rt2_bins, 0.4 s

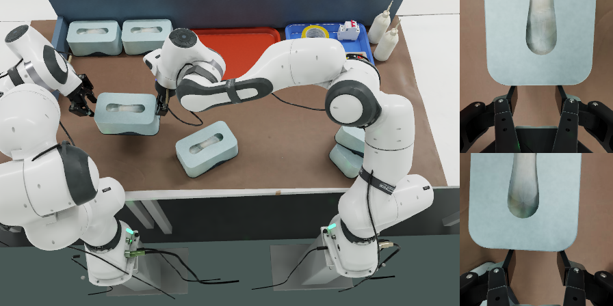R 377 231 153, 1 35 -94, 100 0 1, 52. L 374 451 156, -3 -23 -97, -100 4 2, 52. Camera -292 11 1175, 43 -1 -90, -2 -100 0

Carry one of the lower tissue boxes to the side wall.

0 127 146 118 129 128 130 103 125 146 119 127 128 130 104
